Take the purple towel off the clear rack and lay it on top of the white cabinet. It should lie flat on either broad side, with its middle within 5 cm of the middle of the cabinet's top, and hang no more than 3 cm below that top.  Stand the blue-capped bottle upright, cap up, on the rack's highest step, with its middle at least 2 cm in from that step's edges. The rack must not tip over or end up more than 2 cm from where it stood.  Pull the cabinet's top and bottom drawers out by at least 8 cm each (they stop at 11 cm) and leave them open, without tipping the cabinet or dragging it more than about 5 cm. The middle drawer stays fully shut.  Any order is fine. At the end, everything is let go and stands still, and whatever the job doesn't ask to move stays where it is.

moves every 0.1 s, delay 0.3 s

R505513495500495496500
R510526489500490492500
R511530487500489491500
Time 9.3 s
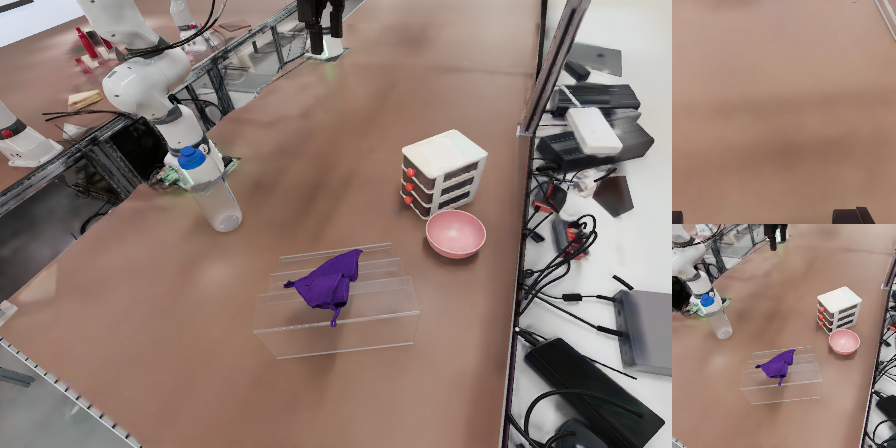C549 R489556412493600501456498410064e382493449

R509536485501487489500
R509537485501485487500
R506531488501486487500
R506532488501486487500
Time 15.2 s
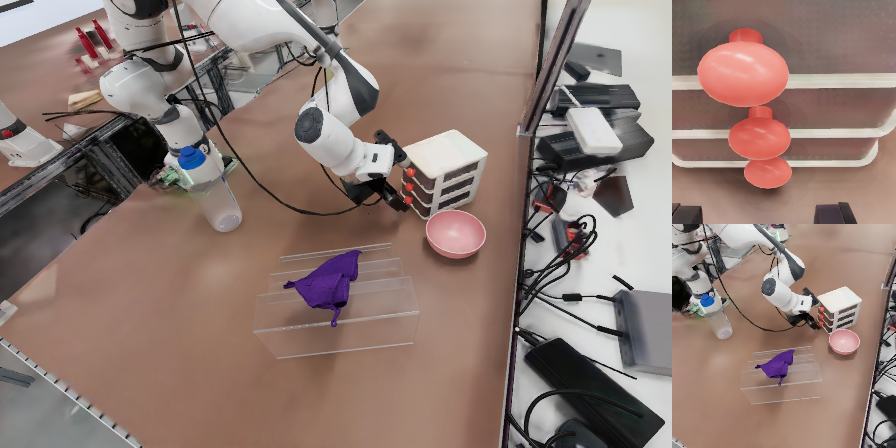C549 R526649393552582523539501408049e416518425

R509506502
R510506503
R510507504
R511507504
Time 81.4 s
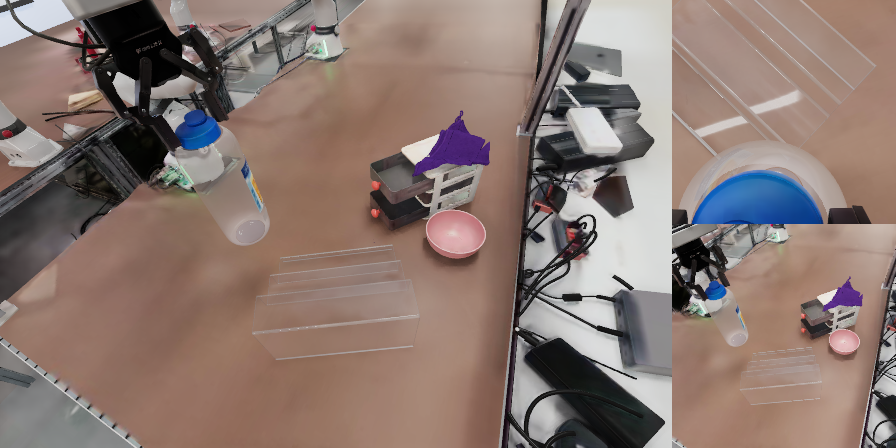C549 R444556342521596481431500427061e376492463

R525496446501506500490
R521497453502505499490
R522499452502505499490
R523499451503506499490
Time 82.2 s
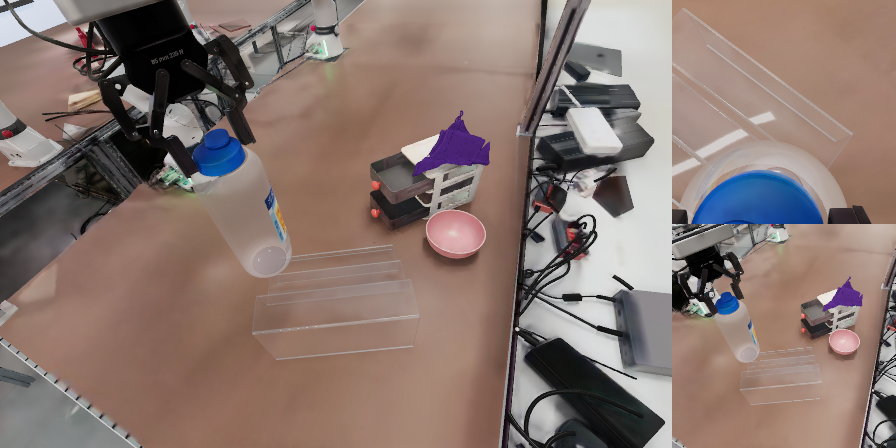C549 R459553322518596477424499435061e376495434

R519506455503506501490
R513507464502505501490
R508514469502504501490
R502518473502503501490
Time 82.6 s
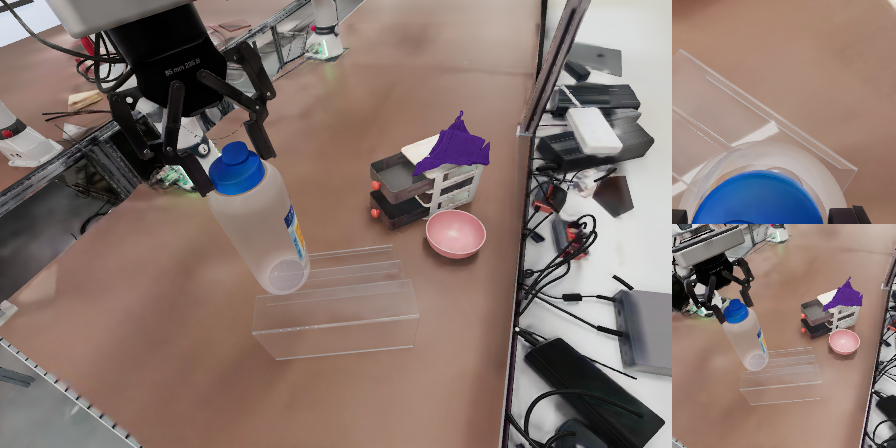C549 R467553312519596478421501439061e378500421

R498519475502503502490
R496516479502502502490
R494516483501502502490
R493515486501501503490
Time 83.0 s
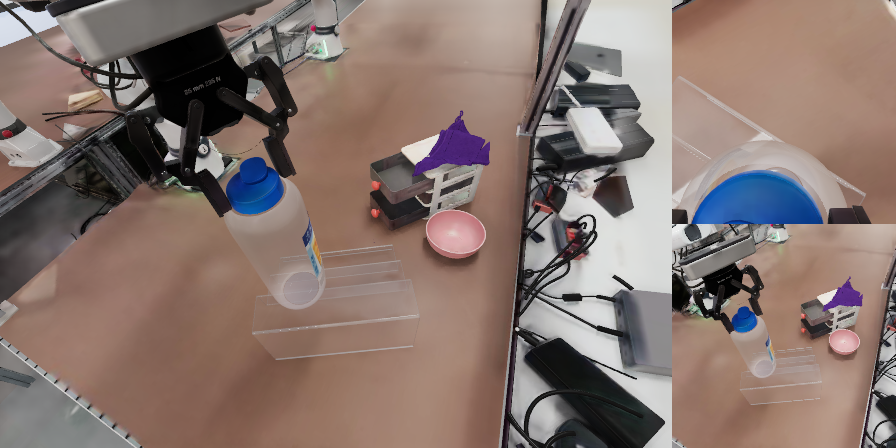C549 R472555307519596478419503441061e382505413

R492516487500501503490
R492516487
R491517487
R491518487
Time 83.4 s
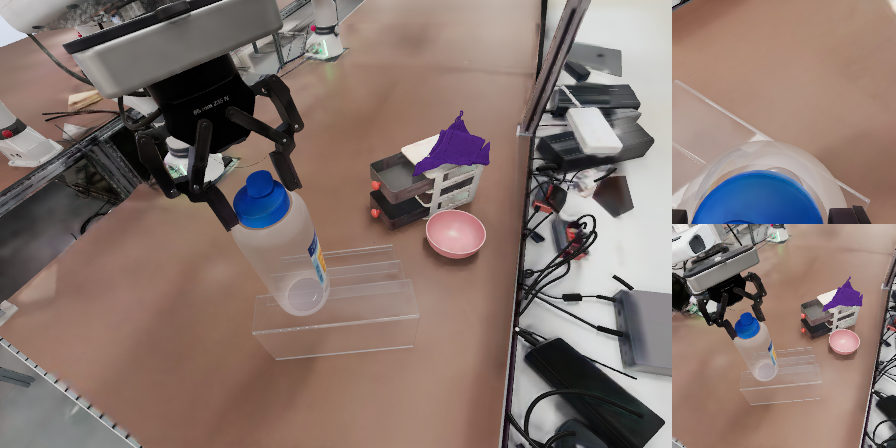C549 R473558305519596479419504442061e383507410

R491517487
R491515487
R491512487
R490510486
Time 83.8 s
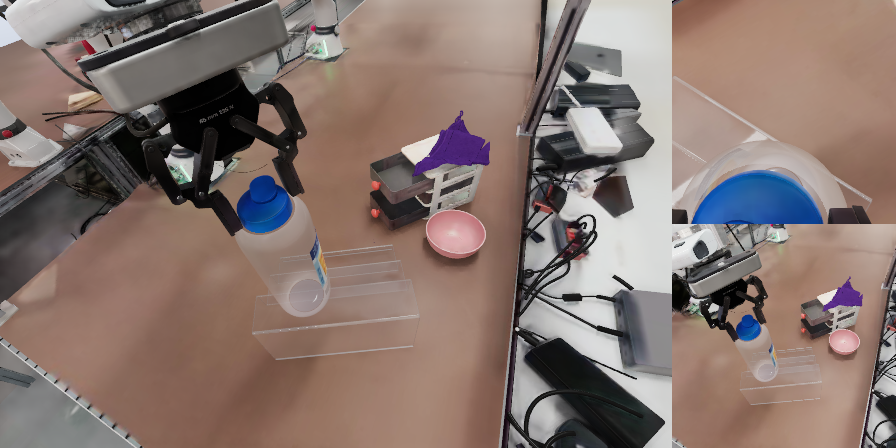C549 R473561305519596480419504442061e383508410

R490510486
R490510486
R492509489
R496507493
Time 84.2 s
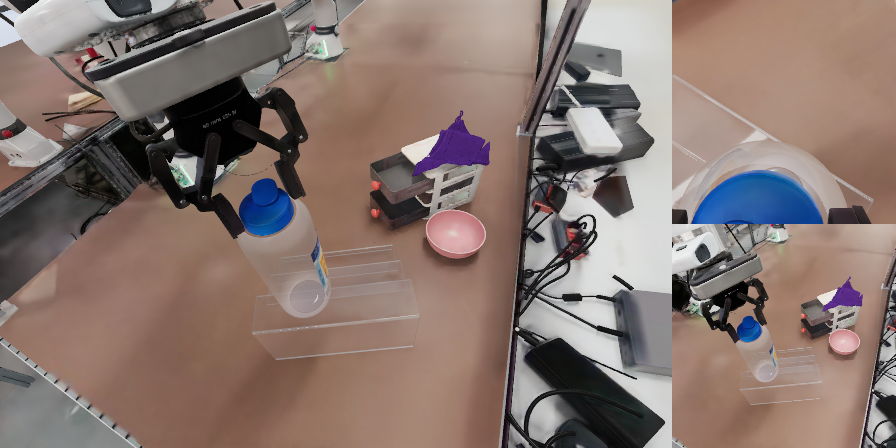C549 R473562305518596480419504442061e383508409

R499503497
hold
hold
hold
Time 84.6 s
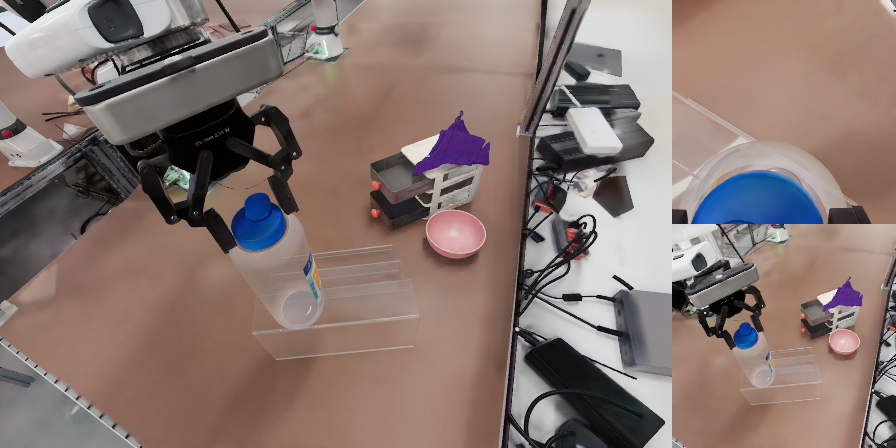C549 R471564302517596479418502443061e383509408

R500500500500500500514
hold
hold
hold
hold
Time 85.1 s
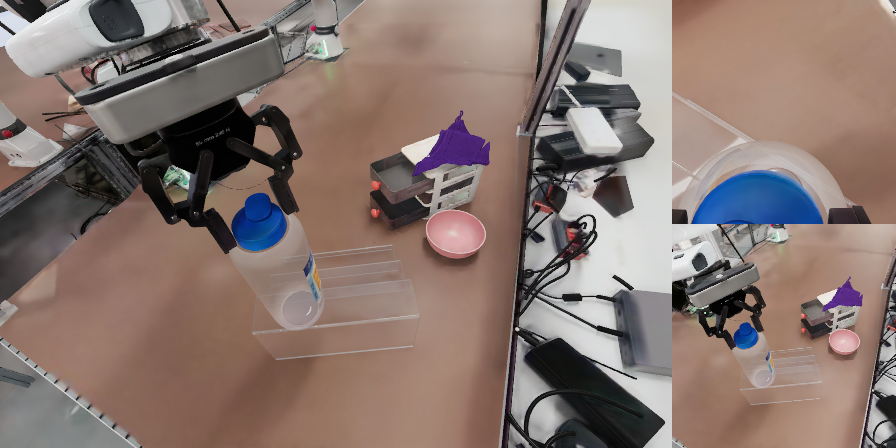C549 R471564302517596478418501443062e383509409

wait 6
R494496509
R487493518
R482487526
R476481533
R471470540
R468462545
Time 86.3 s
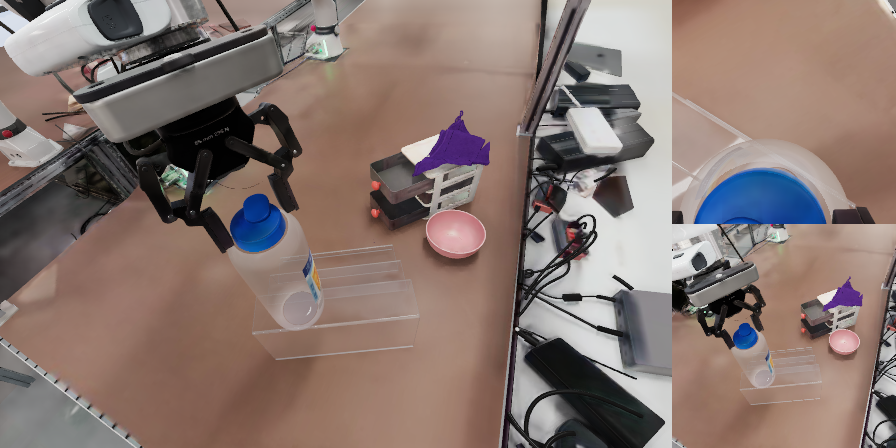C549 R470563302517596478418501443064e382508410

R464454550
R461451554
R468466545502498503500
R477482533502498503500
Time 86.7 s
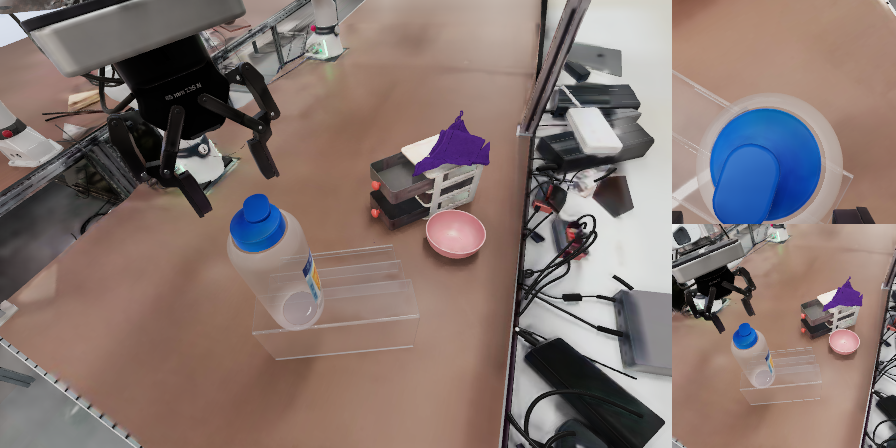C549 R465554310518596477417503444064e379501419

R486498521502498502500
R492506514503497501500
R494507510503497501500
R495505509502497501500
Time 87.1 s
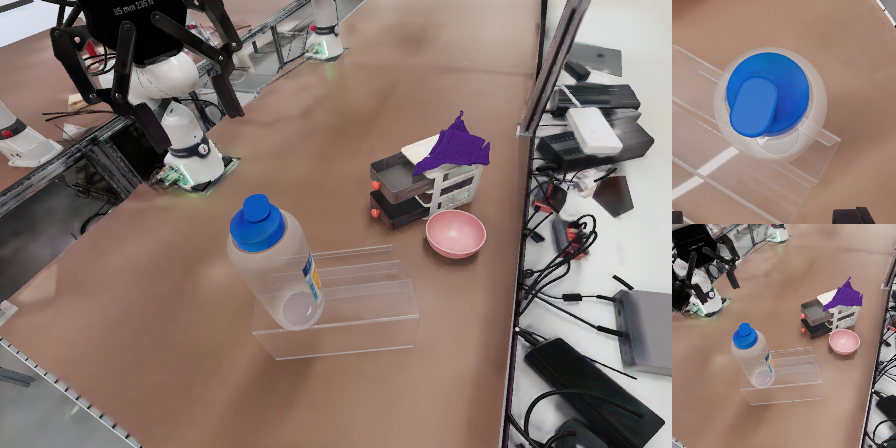C549 R458542319517596476417501445064e376496431

R496501508
R497499507
R498498506
R499498504
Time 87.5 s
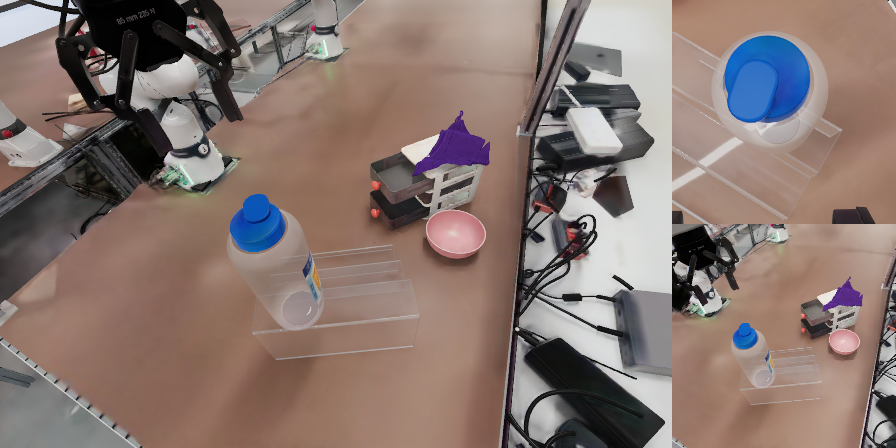C549 R457544320517596478418502443064e376495432

hold
hold
hold
R500501498
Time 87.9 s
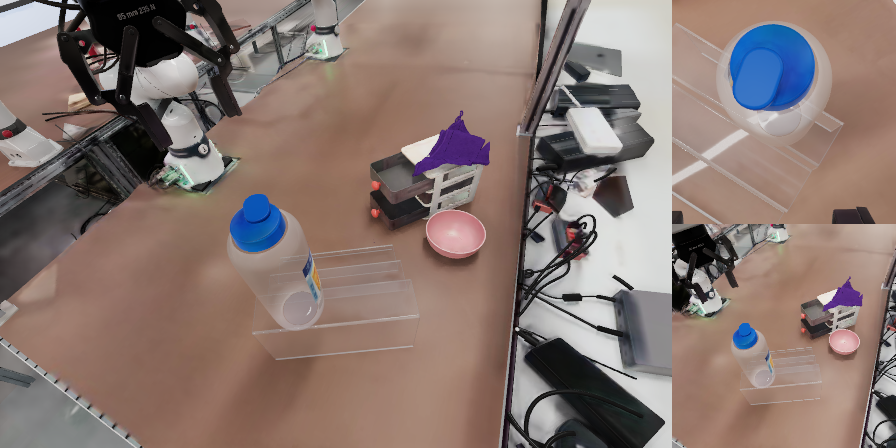C549 R456544322517596479418501442064e376495434

R501500498
R501500498
R502500499
R502500499
R502500499
R502500499
R502500499
R502500499
R502500499
R502500499
R502500499
R501500499
R501499498
R501499499
R501499499
R501498499
R501498499
R501499499
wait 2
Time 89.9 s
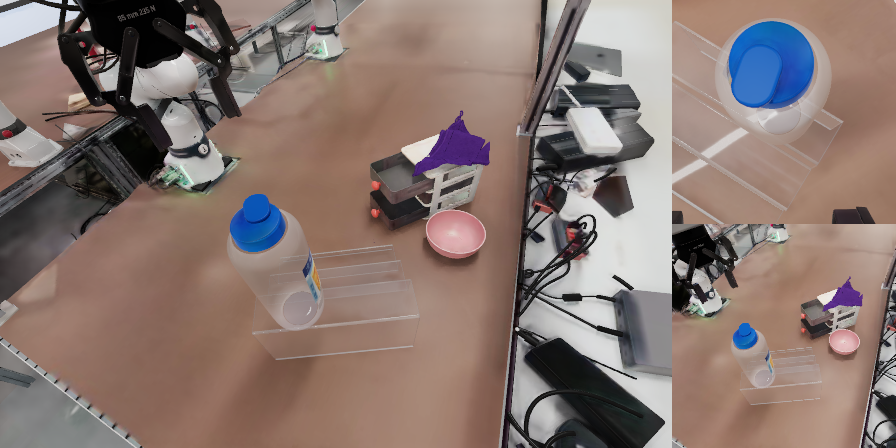C549 R456544322517596479418501443064e376495434

hold
hold
hold
hold
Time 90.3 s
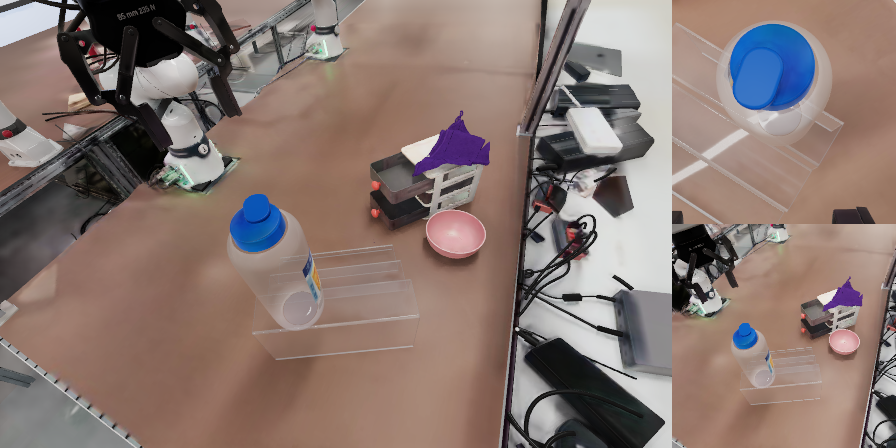C549 R456544322517596479418502442064e376495433

done
